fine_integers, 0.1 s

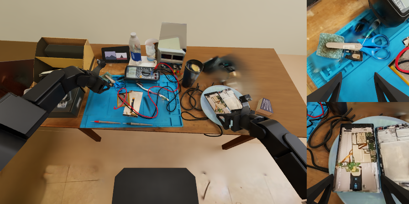R 474 -302 52, 66 28 -70, 31 -95 -10, 79. L 634 269 46, 40 -30 -87, -61 -79 -1, 53. Base. Camera 219 28 600, 50 -1 -87, 0 -100 1
47423,-30170,5203,-26925,-3670,-10991,7883,63440,26941,4569,27289,-9388,7344,5323,0,0,0

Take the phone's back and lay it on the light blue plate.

47409,-30251,4863,-26923,-3544,-10993,6572,63964,26779,4052,27190,-9538,7442,5226,-6,0,6
